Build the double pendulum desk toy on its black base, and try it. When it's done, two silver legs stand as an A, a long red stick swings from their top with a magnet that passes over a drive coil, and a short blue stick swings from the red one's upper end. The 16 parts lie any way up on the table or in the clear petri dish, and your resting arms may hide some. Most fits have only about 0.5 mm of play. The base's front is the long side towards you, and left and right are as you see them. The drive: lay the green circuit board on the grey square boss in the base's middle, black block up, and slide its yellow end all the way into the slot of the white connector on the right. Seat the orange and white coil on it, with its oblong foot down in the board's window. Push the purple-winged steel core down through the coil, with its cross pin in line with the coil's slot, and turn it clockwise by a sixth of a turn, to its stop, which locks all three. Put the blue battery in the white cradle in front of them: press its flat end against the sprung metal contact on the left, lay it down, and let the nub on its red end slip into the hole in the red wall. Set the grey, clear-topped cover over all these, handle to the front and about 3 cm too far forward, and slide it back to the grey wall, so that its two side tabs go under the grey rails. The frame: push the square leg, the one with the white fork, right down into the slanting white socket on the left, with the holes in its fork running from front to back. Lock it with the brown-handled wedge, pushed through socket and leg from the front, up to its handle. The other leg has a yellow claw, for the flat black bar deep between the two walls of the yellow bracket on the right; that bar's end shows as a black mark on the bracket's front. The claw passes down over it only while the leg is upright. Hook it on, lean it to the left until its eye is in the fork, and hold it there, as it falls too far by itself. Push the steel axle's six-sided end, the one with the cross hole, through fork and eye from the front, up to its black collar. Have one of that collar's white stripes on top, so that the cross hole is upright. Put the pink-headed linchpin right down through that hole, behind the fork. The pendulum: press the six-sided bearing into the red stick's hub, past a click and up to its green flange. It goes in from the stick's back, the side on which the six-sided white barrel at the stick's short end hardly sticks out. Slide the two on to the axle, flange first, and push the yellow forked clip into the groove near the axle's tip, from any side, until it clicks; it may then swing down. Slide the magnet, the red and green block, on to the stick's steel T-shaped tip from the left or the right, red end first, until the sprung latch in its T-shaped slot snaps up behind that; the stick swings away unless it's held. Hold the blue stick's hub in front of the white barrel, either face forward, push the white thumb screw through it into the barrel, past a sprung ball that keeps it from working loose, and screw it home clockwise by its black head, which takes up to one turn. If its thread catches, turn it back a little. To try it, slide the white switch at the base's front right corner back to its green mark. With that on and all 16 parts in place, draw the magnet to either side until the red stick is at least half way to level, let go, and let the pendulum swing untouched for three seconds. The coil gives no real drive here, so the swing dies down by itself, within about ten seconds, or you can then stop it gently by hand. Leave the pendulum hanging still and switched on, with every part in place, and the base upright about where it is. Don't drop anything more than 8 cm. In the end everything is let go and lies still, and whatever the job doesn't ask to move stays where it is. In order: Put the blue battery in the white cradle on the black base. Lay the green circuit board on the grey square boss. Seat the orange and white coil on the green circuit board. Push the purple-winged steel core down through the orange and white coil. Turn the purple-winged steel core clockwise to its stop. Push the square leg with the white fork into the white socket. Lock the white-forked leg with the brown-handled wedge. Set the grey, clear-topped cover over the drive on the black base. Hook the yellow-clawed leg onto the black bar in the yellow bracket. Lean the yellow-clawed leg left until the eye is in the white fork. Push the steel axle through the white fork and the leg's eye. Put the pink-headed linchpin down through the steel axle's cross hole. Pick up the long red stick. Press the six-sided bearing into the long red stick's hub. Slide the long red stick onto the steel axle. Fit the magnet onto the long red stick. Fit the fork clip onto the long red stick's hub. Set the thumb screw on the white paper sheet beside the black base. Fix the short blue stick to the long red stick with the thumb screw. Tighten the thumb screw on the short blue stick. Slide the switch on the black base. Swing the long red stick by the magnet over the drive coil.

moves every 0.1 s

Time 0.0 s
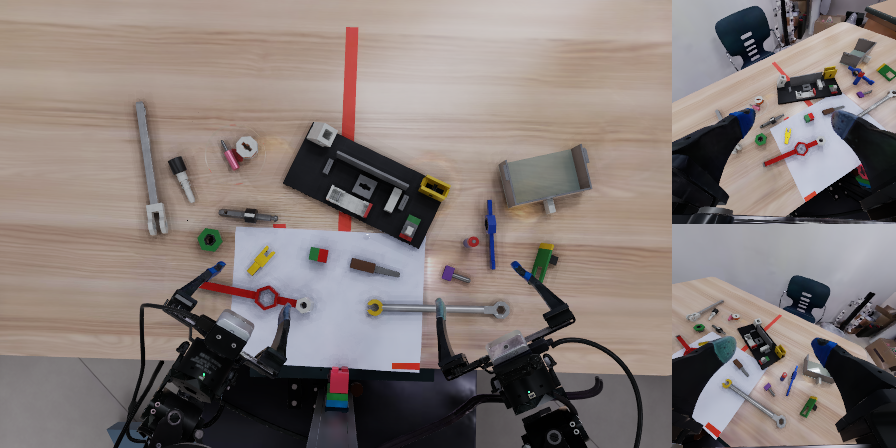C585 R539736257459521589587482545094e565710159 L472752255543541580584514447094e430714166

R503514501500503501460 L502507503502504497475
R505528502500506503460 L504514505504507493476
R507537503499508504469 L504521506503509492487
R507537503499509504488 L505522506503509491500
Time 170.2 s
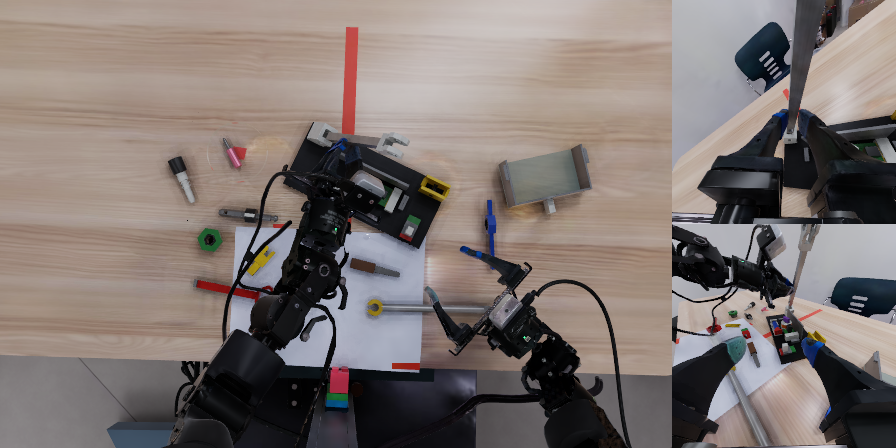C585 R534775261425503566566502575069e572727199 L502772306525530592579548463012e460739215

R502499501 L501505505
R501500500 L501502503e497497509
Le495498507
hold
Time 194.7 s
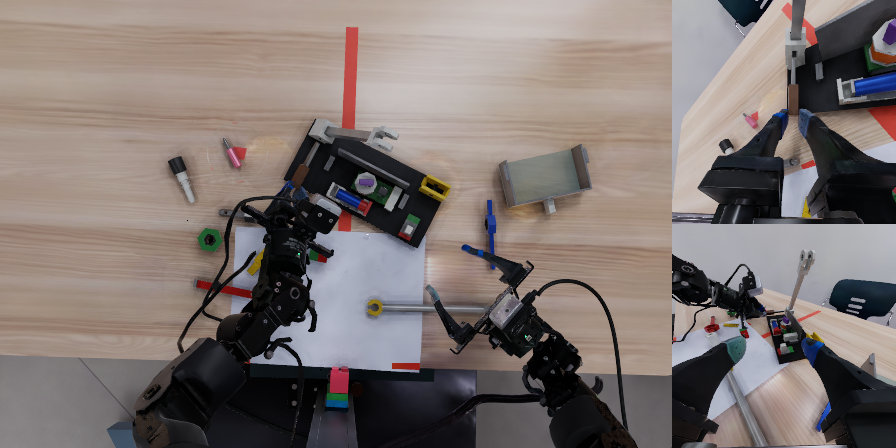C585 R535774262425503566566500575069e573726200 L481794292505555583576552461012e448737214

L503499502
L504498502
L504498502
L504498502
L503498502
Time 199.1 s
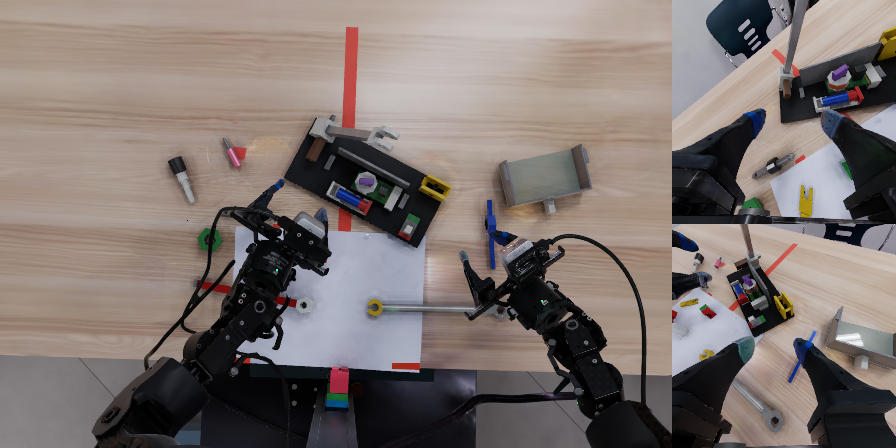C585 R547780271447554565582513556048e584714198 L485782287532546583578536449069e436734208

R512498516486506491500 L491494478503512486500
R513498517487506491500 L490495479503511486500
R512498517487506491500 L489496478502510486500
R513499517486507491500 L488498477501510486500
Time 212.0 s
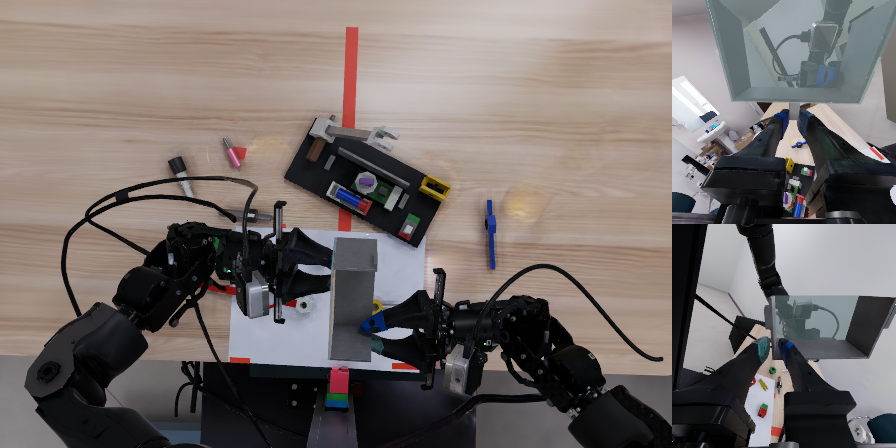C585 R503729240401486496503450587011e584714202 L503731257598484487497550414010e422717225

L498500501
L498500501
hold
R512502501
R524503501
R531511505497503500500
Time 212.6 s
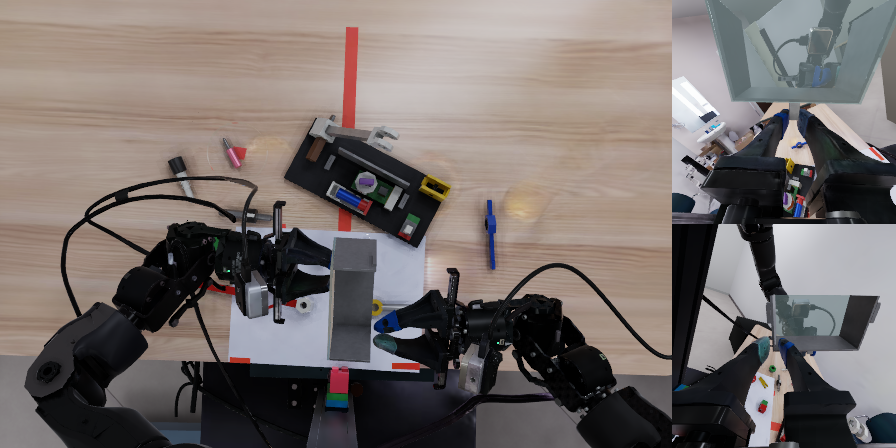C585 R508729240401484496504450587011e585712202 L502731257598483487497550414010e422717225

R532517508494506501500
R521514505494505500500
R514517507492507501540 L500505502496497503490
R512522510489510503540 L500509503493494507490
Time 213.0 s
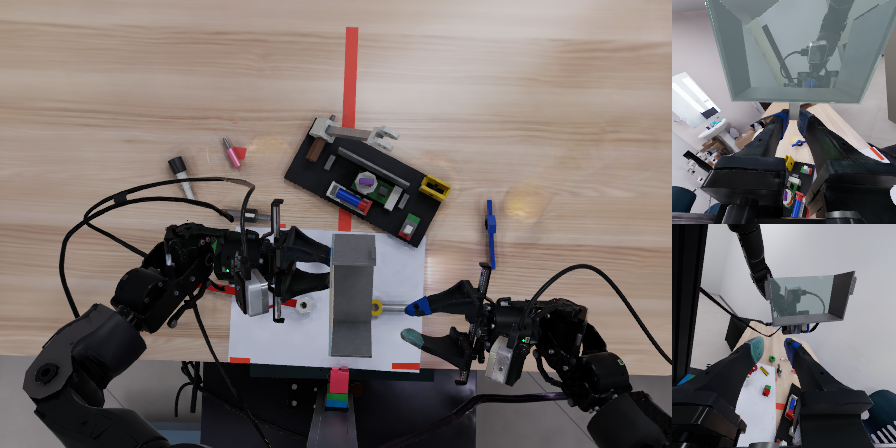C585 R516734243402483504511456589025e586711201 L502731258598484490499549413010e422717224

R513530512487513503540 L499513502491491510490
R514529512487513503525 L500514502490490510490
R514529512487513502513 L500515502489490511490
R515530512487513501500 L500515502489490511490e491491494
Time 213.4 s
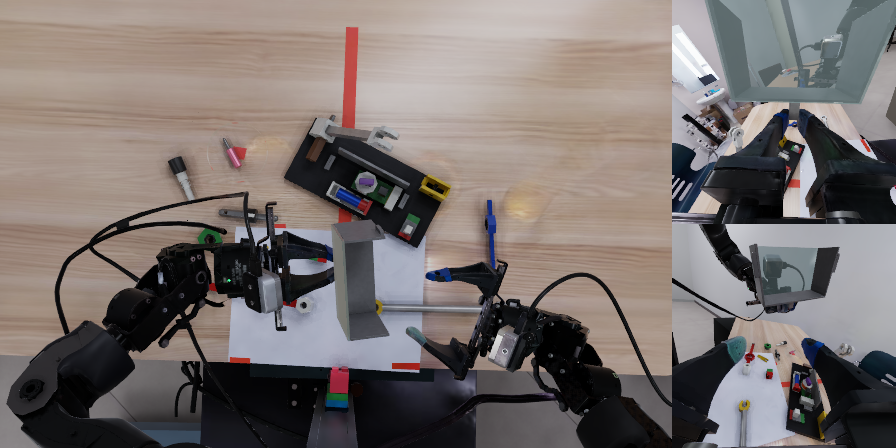C585 R521745249405482526530473591069e583716199 L502738261600499507507535407010e418715220

R515531511487513501500 L500514501489490511490e492491495
R515532512487513500500 L501516500489491512490
R515533512488513499500 L501513501490490510490
R516532513488513498500 L501515501490490511490
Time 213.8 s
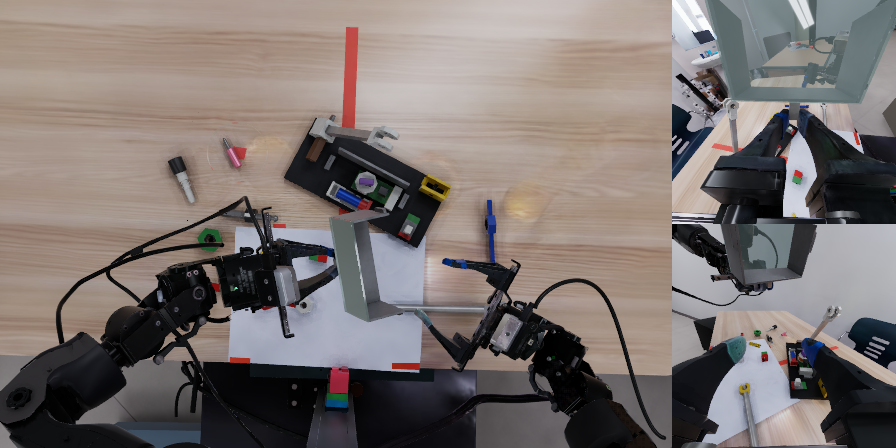C585 R527757255412487546547488587069e579721199 L501744262596518521517521404010e416712218

R510521507492508499500 L501508500494495506490
R511520508494508498500 L501506501495495506490
R514526512492511498500 L499512504492491509490
R511521509493509498500 L500508501494494506490
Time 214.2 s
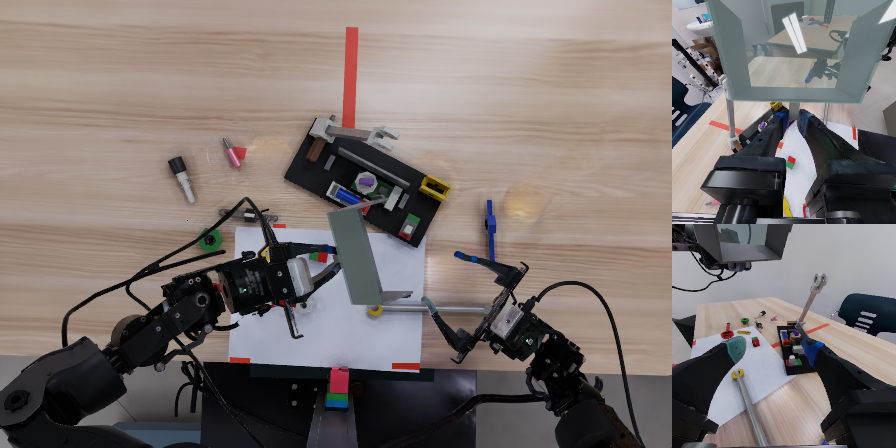C585 R532769259420497560560498580069e575724199 L501749264590533530527512405010e415712217

R510518507494507498500 L501508500494494507490
R512519510494509498500 L500512503491490510490
R507513507496506498500 L501513503490490511490
R503502504 L503512503490490510490
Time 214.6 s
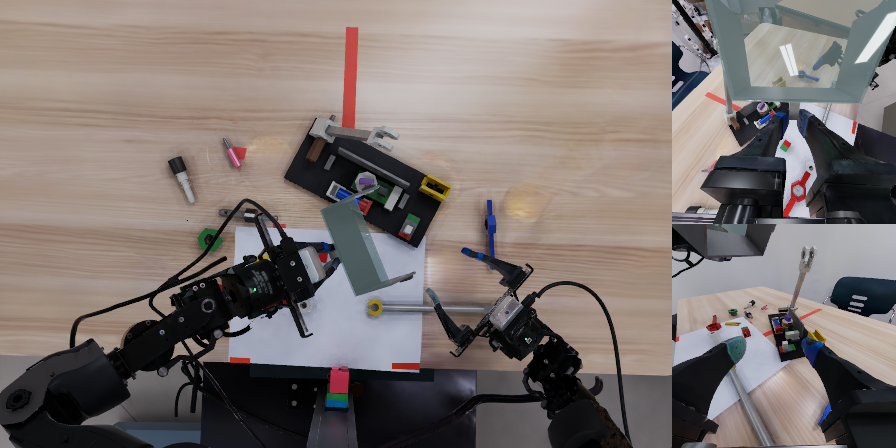C585 R535775261425504566566501575069e573726199 L499756265578551536541503409010e416712218

R502498502 L505511503490490509490
R501498502 L504510504491490510490
R501498502 L504510504491490510490
R501499502 L504511504490490510490
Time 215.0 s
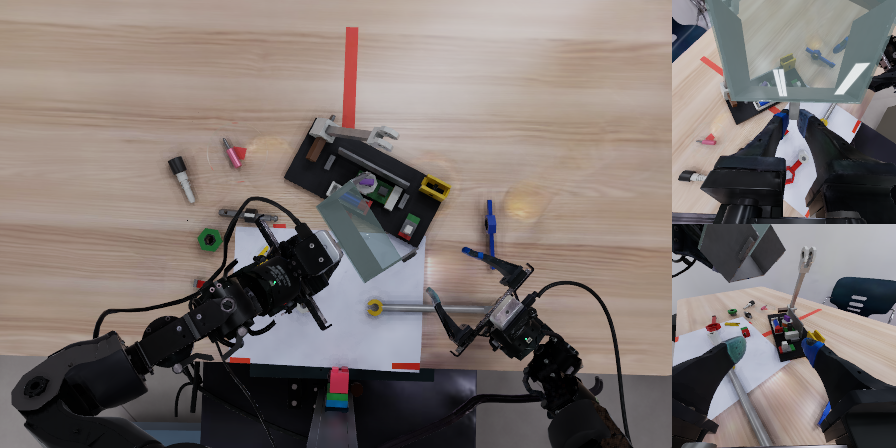C585 R535775261425504566566501575069e573726199 L498762267562568539556497417010e420716221

R501499502 L504512503490490510490
L503512504490490510490
L502513504490490510490
L502513505490490511490
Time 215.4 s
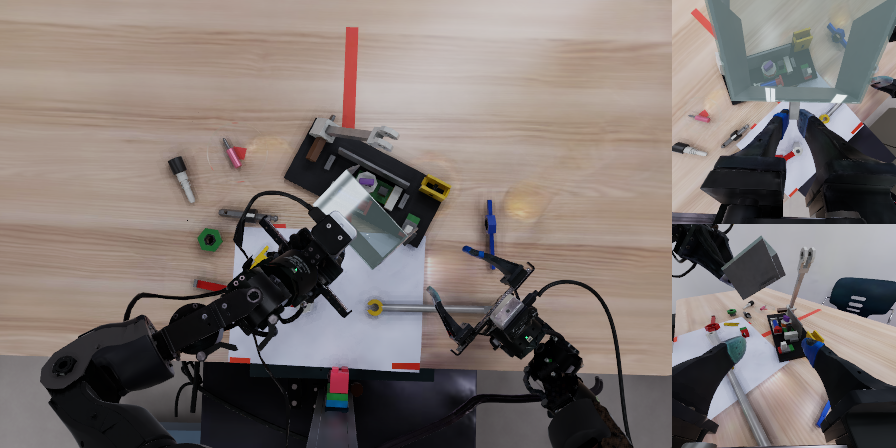C585 R535775261425504566566501575069e573726199 L498767268544582536569494428010e426720226

L502514505490490511490
L503514505490490511490
L501514505490490511490
L501513505490490511490e527510511
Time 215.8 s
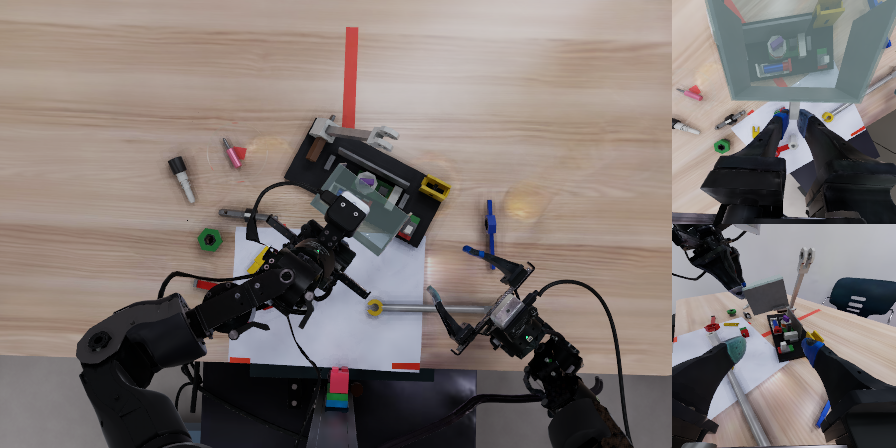C585 R535775262425504566566501575069e573726199 L497773269525593527580495441010e435723233

L501514505490489511490e529509510
L502514505490489510490
L500510502494494507490
L501507504498498503490
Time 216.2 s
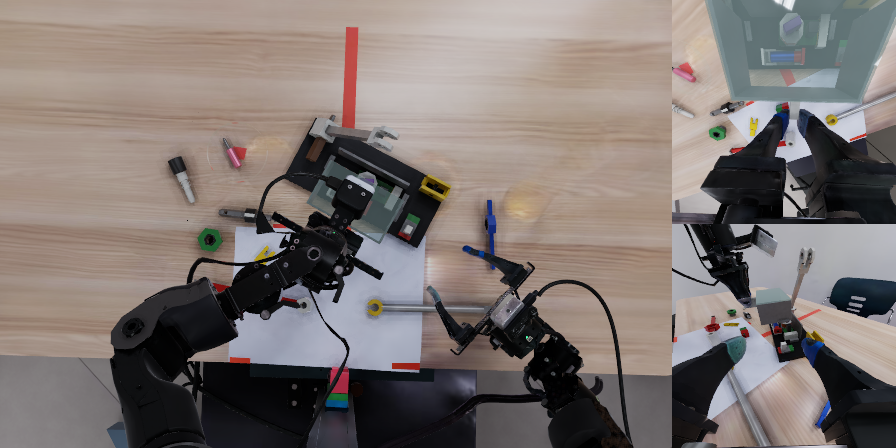C585 R535775262425504566566501575069e573726199 L497778271512598518588498452010e443725236

L501508501499499502490
L502508501499499502490
L503508500
L503507499499500502490
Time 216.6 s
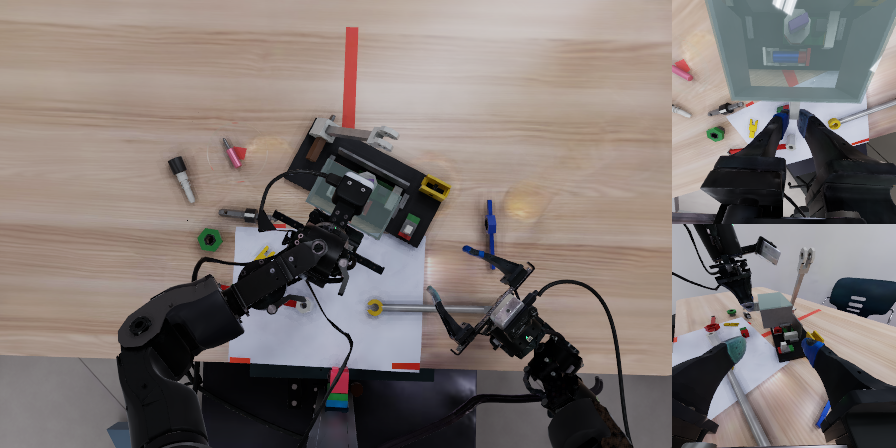C585 R535775262425504566566501575069e573726199 L497781272510598517589499454010e445725236

L502507499
L503508499499500502490e509506496
L502505500e507506496
L503502497
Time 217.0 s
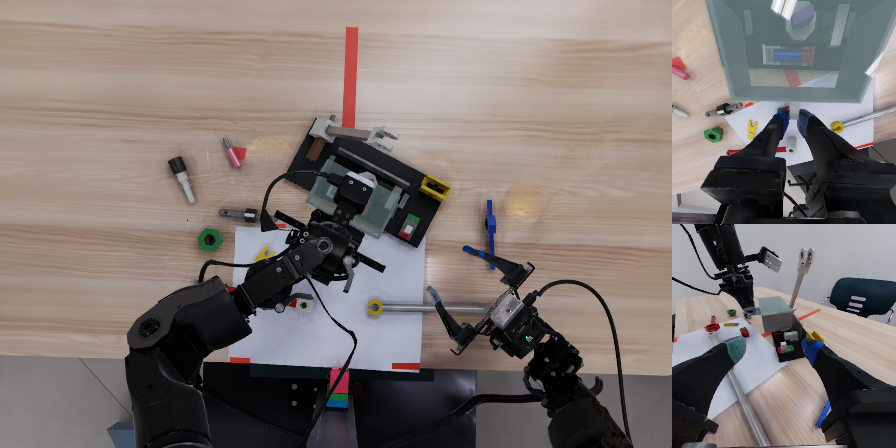C585 R535775262425504566566501575069e573726199 L497784272507598516589501455010e447727235

L503500499
L503499499
L503499499
L502499499
L502500499
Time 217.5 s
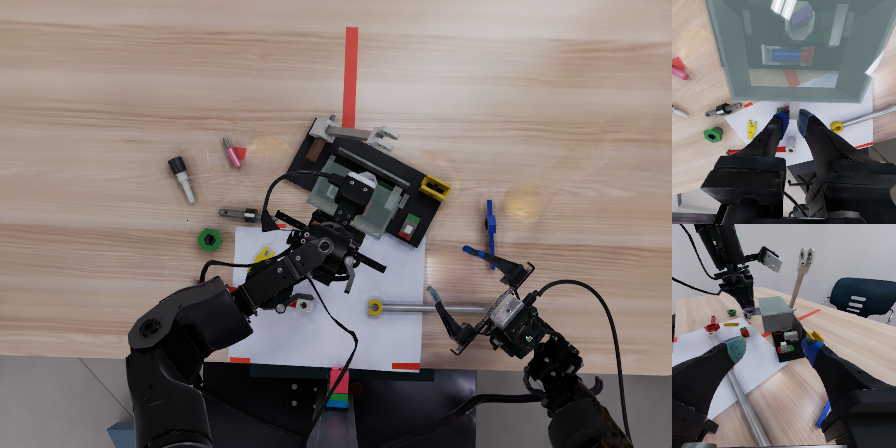C585 R535775262425504566566501575069e573726199 L497784272507598516589501455010e447727235

hold
hold
hold
hold
L500504499498500498490
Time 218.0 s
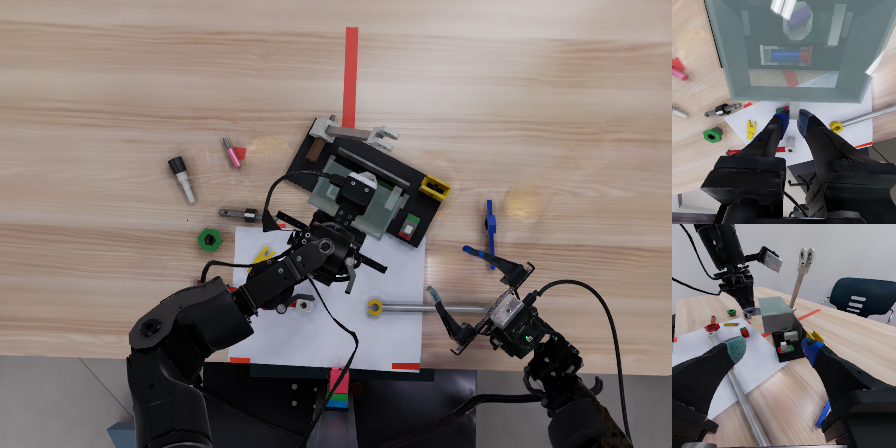C585 R535775262425504566566501575069e573726199 L498784272508598516589500454010e448727235

L500508498496500497490
L498507499497499498490
L499506500
L501506500
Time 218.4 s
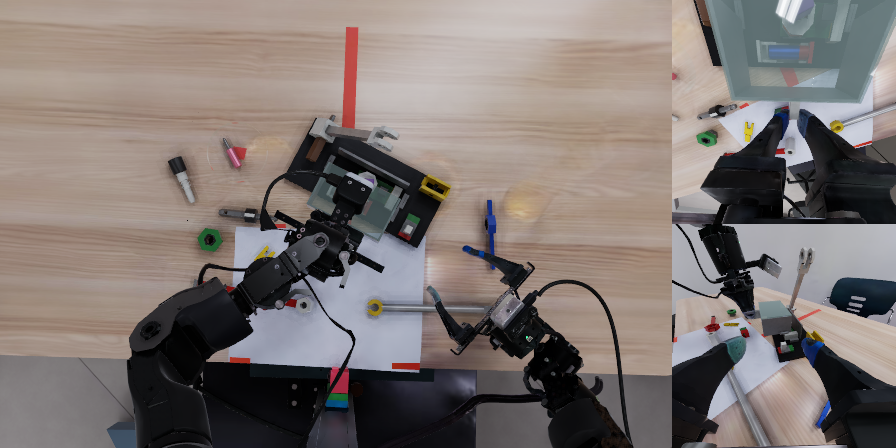C585 R535775262425504566566501575069e573726199 L497786271510599513589497454010e448728234

L501508499499500498490
L501508499
L500506500
L501503500
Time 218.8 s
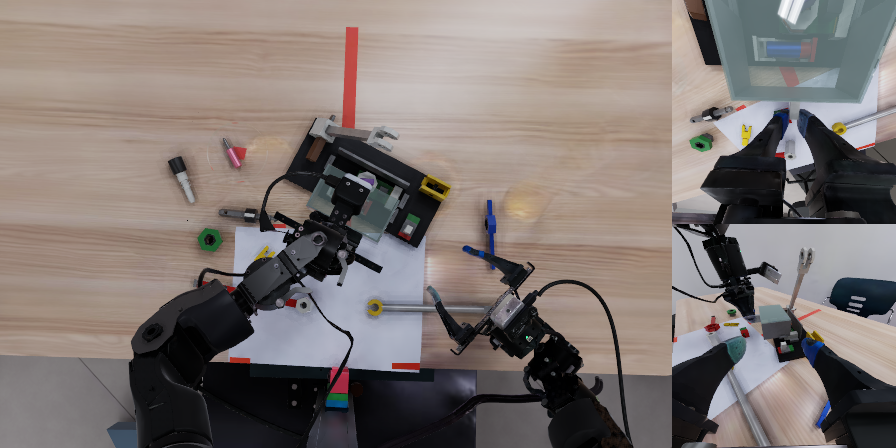C585 R535775262425504566566501575069e573726199 L497789271511599512589496454010e448729234

hold
hold
hold
L502502500
L502504500
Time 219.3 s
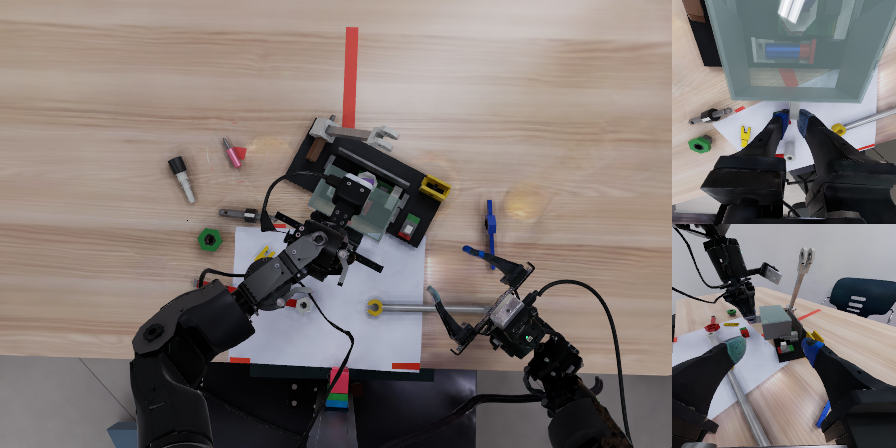C585 R535775262425504566566501575069e573726199 L498790271511599512589495454010e449729234

L501506499
L500506499
L498504501
L496502503
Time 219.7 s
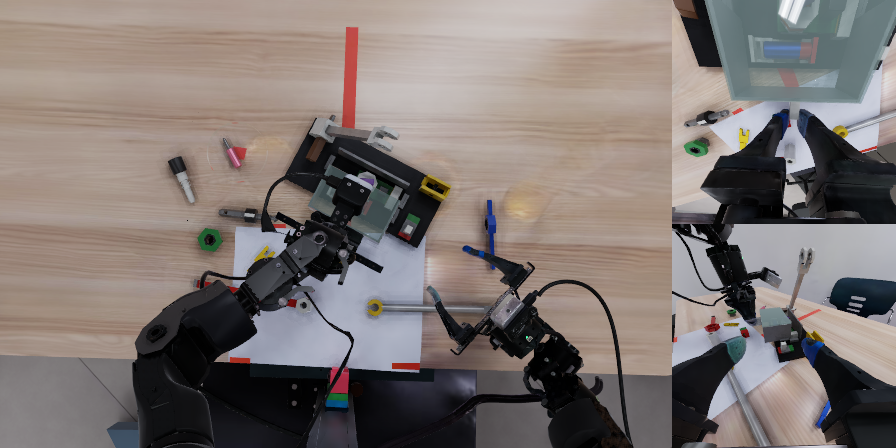C585 R535775262425504566566501575069e573726199 L497791271512599511589495454010e449729233

L497502502501500501490
L498503501502500503490
L500503501502500504490
L502503500502500504490
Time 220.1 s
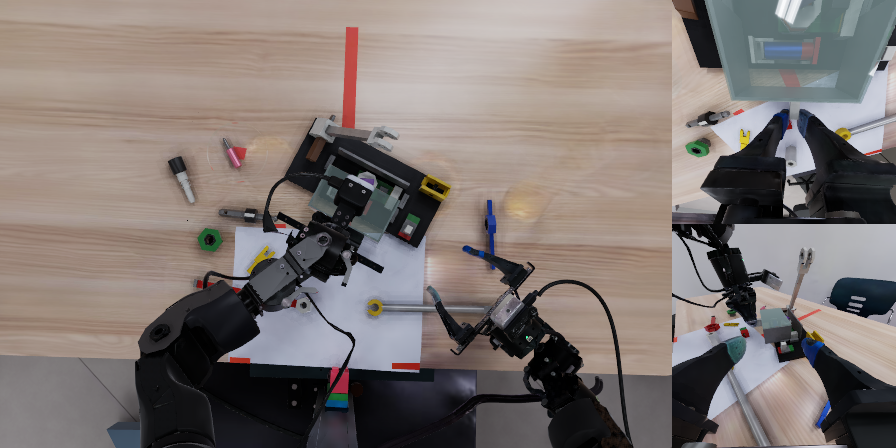C585 R535775262425504566566501575069e573726199 L497792271509599513589498454010e450729233

L502502500
L502501501
hold
hold
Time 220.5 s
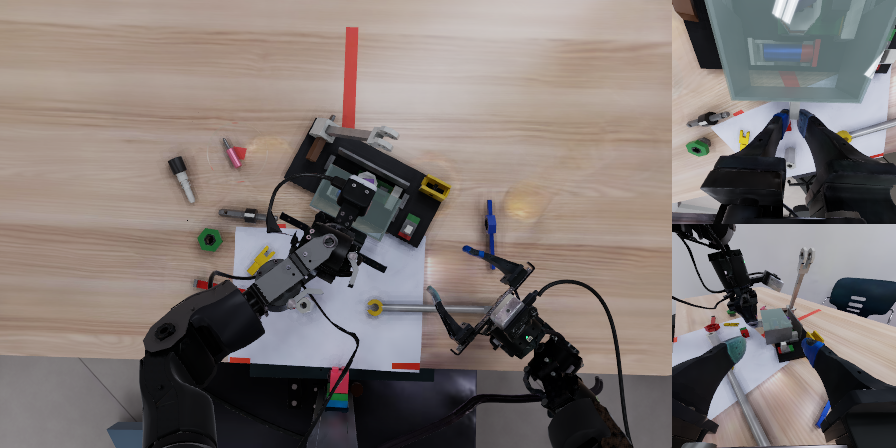C585 R535775262425504566566501575069e573726199 L498793271507599514589500455010e451730234

hold
hold
L501500503
L502500505
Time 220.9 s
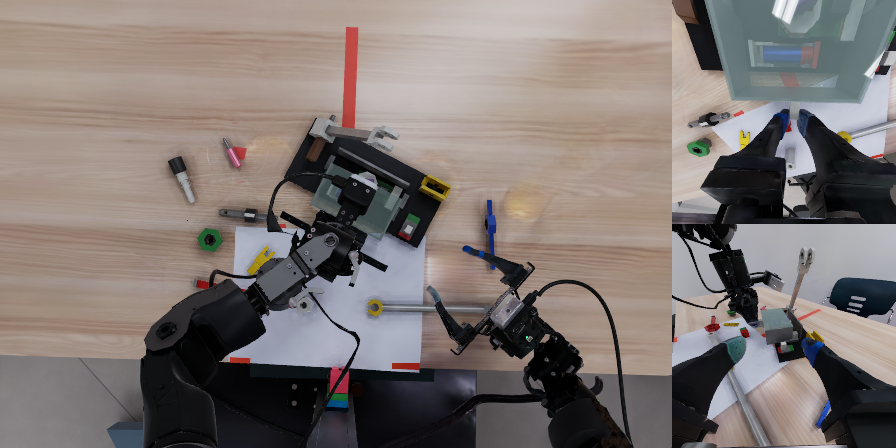C585 R535775262425504566566501575069e573726199 L498793272507599514589500454010e452729234

L502500505
L503500505
L504500507
L503500505500500499490
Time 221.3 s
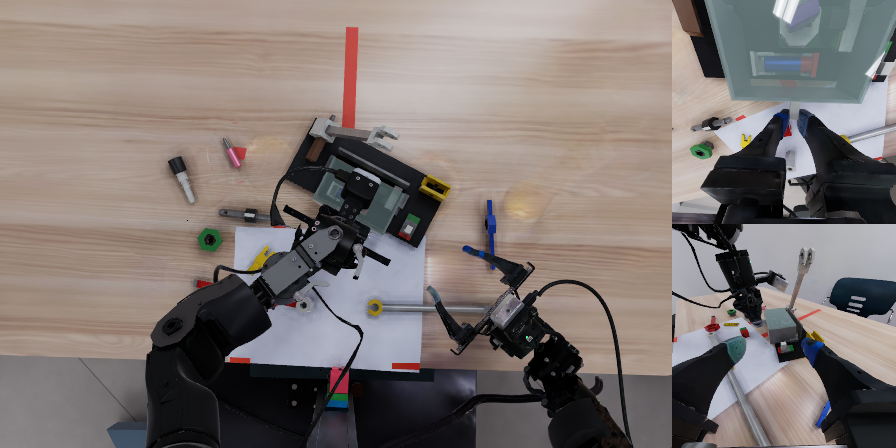C585 R535775262425504566566501575069e573726199 L499793274506599514589501454010e454729235

L500500500500500500490
L500500500
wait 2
L502500503
L503500506
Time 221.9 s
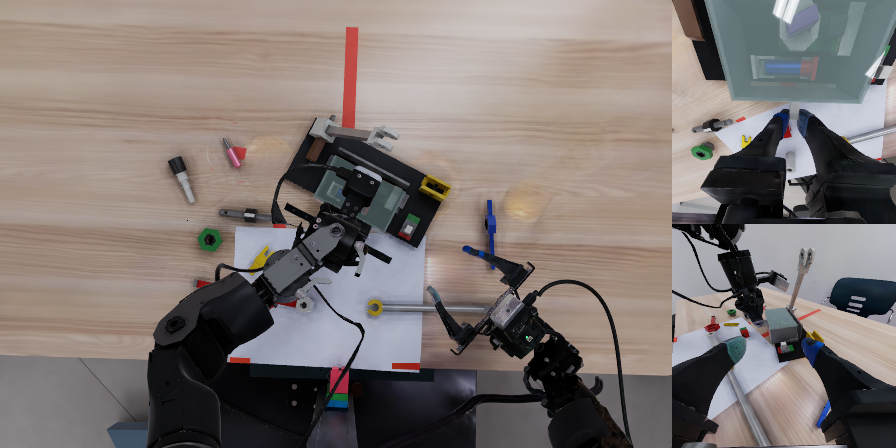C585 R535775262425504566566501575069e573726199 L499793275506599514589501454010e455728236

L502500505
L502501505
L503501506499500499490
L500500500500500500490
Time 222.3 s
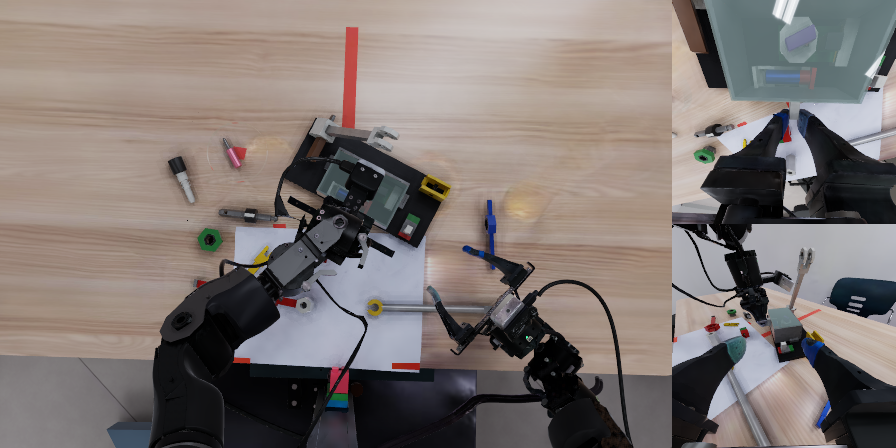C585 R535775262425504566566501575069e573726199 L500793277506599513589500454010e457728237

L500500500
hold
hold
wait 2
R501498503501496497500
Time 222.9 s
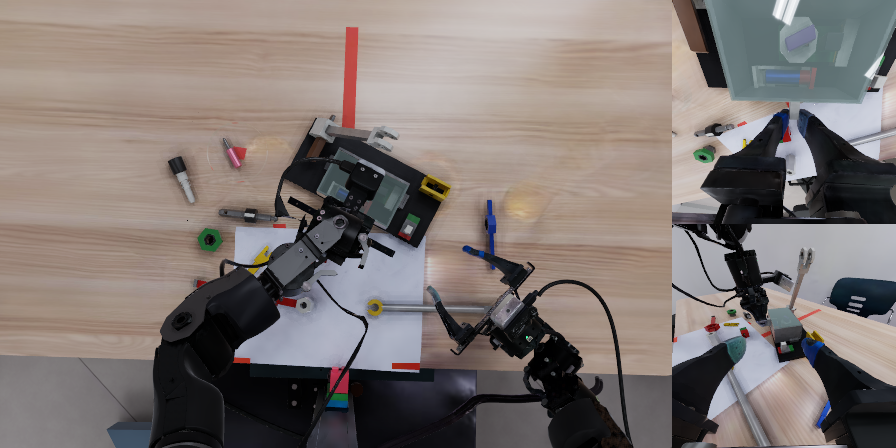C585 R535775262425504566566501575069e573726200 L501793277506599514589501454010e457728237

R502496505502492495500 L501500501
R504493510503489492500 L501500501500500499514
R506494511503488490500 L501500501500500499512
R506492512504487489500 L499487499500500500509
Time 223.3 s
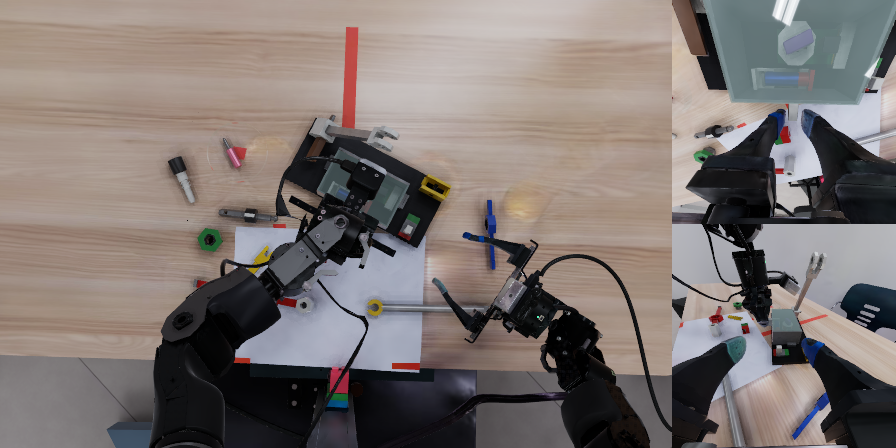C585 R536772265416510553552490585069e575724205 L501792277507599514589500454021e456728237

R506493511503487489500 L497475496
R505494510503489491500 L499471494502505497527
R505495509503491493500 L502474490504510494527
R503498504501495496500 L504484486505513492515
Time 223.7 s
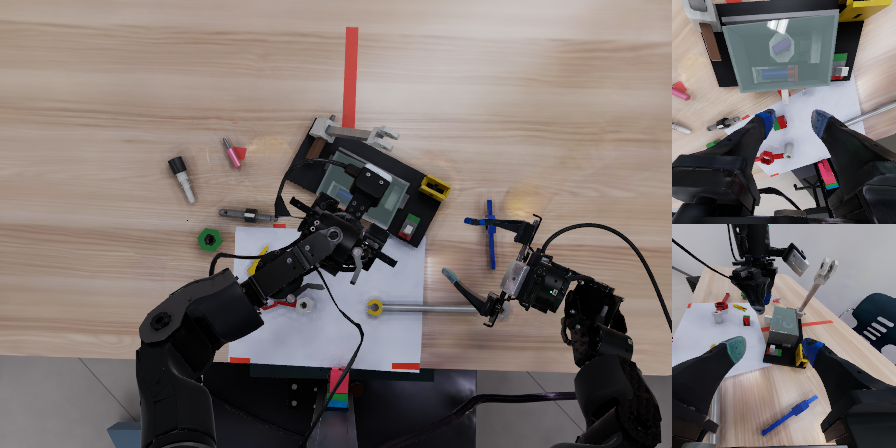C585 R537769269410517541538481591069e577721211 L503781274514597517584497446046e450727237

R502499501 L506492482505515491500
R501501498 L505499480504515491500
R501502498 L506501481504515491500
R501502498e503496504 L506503481504515491500
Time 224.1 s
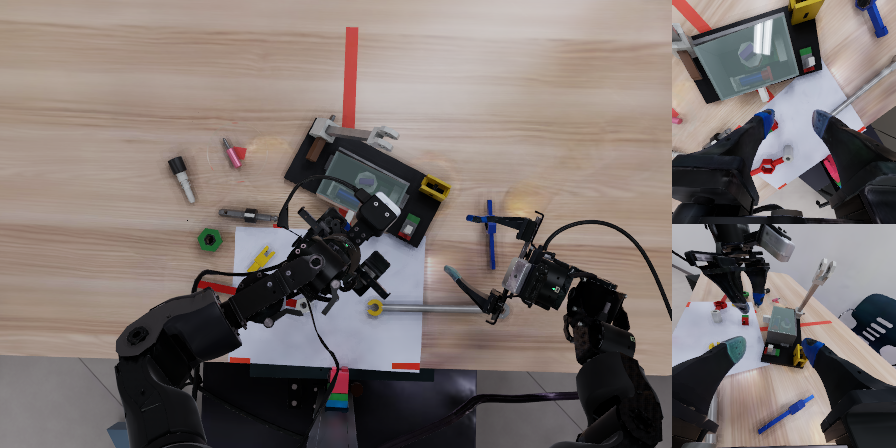C585 R537769269410518541538482591069e577721212 L507780268532593520569492428047e443728232

R500501498e503495505 L505505481505515491500
L504507480505514492500
L505508480504515492500
L505508480504515492500
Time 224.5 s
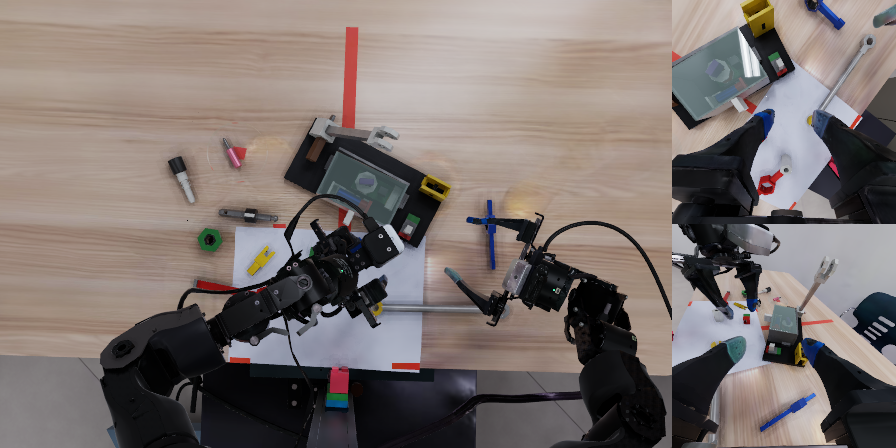C585 R537770269410519540537482591069e577720212 L511781261549585518550490414047e439728228

L504509482505514492500
L504511481504515492500e494505485
L504512480504515493500e497506485
L503514482504513492500
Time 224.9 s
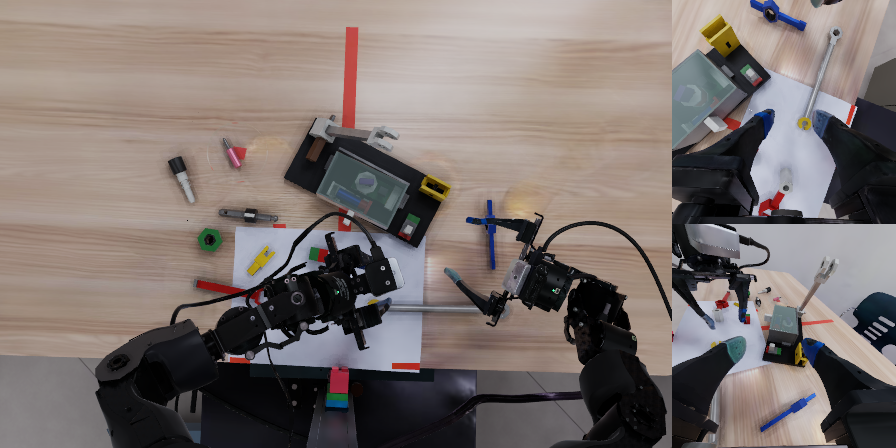C585 R537770269410519540537482591069e578720213 L515784254561578513530492405047e437730224

L504514483504513492500
L498514489501508497500
L498513490501506498500
L501511491503507496500e504506491
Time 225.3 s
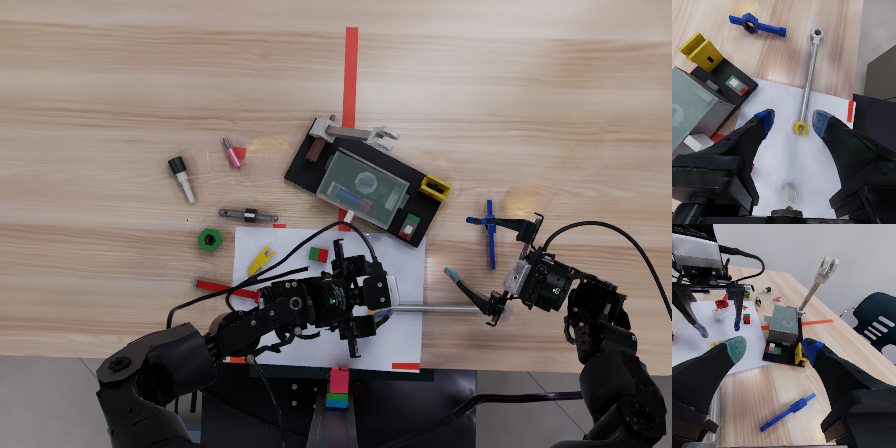C585 R537770269410519540537482591069e578719213 L517788250571570508514497401047e437730223

Re501497505 L501512488501508497500e505506491
Re501497505 L502509491500505497500
L501507496501504497500
L500508494501504498500
